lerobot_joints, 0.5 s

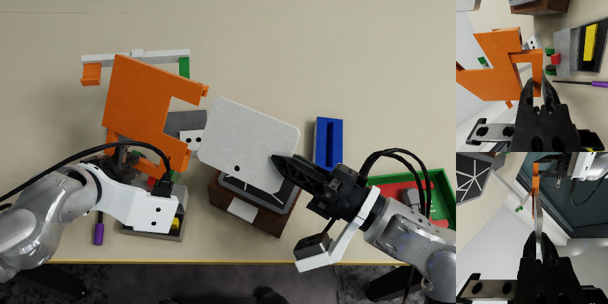R joints -15 -46 -8 -21 -69 -49 0, 297 -80 230, 58 82 -1, -57 41 71, 8. L joints -80 81 -77 -29 -10 30 -37, 334 128 151, 63 -28 -73, -67 29 -69, 15. Camera 78 -9 677, 46 -1 -89, -1 -100 0
{"right_j1.pos": -15.1, "right_j2.pos": -46.5, "right_j3.pos": -8.3, "right_j4.pos": -21.1, "right_j5.pos": -69.4, "right_j6.pos": -49.4, "right_j7.pos": 0.4, "right_grip.pos": 10, "left_j1.pos": -79.7, "left_j2.pos": 80.8, "left_j3.pos": -76.8, "left_j4.pos": -29.4, "left_j5.pos": -10.1, "left_j6.pos": 29.7, "left_j7.pos": -37.2, "left_grip.pos": 18}

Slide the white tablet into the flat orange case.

{"right_j1.pos": -15.2, "right_j2.pos": -46.5, "right_j3.pos": -8.3, "right_j4.pos": -21.1, "right_j5.pos": -69.4, "right_j6.pos": -49.4, "right_j7.pos": 0.4, "right_grip.pos": 0, "left_j1.pos": -79.3, "left_j2.pos": 80.3, "left_j3.pos": -76.7, "left_j4.pos": -29.0, "left_j5.pos": -9.7, "left_j6.pos": 29.3, "left_j7.pos": -36.9, "left_grip.pos": 0}
